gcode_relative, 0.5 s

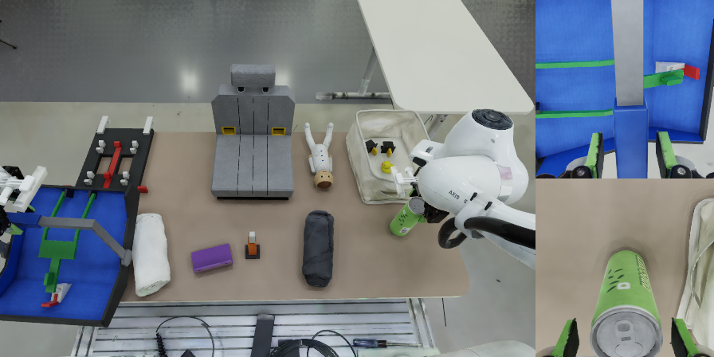R 401 -436 141, -1 0 -100, 100 4 -1, 75. L 298 484 296, -3 -1 -100, -100 9 3, 45. Camera 0 2 897, 55 -3 -83, -2 -100 3

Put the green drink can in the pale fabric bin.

T1 G91 G1 X0.1 Y-0.1 Z-6.5 A0.0 B0.0 C0.0 S34.9
T2 G91 G1 X19.6 Y2.0 Z53.8 A0.3 B-0.6 C3.8 S56.2
